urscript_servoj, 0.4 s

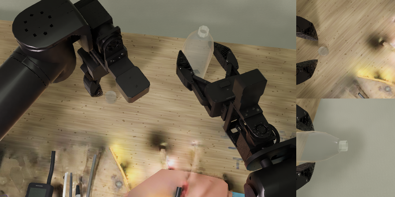R joints -11 -21 11 -109 -23 29 3, 627 -154 128, 92 34 -18, 34 -94 0, 65. L joints -72 10 -62 -52 -31 -19 -90, 568 33 59, 2 -6 -100, -56 83 -6, 43. Camera 157 1 866, 43 -6 -90, -2 -100 6
servoj([-0.1868, -0.3650, 0.1999, -1.9080, -0.3958, 0.5009, 0.0542]) # right
rq_move(75) # right
servoj([-1.2511, 0.1815, -1.0832, -0.9127, -0.5463, -0.3305, -1.5691]) # left
rq_move(136) # left

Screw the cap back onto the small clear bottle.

rq_move(112) # right
servoj([-1.2973, 0.1371, -1.2160, -0.8441, -0.4832, -0.2263, -1.5541]) # left
rq_move(132) # left
